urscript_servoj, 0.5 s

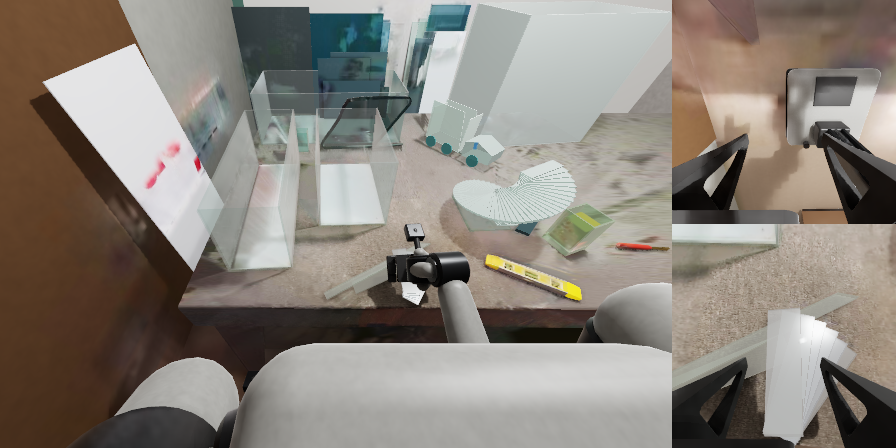R joints 24 6 -10 -131 -3 71 3, 471 -136 33, 58 5 -82, 8 -100 -1, 88. L joints 57 29 10 -124 10 58 -4, 138 257 -175, 9 0 -100, 0 -100 0, 89. Torso joints 678. Base. Camera 62 60 630, 70 0 -72, 0 -100 0
servoj([0.4260, 0.1023, -0.1755, -2.2897, -0.0485, 1.2438, 0.0484]) # right
rq_move(5) # right
servoj([0.9906, 0.4989, 0.1786, -2.1639, 0.1764, 1.0071, -0.0684]) # left
rq_move(2) # left
set_torso([0.678])
set_base([0.000, 0.000, 0.0000])

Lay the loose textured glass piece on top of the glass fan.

servoj([0.4222, 0.0833, -0.2005, -2.4583, -0.1134, 1.4189, 0.0021]) # right
rq_move(1) # right
rq_move(1) # left
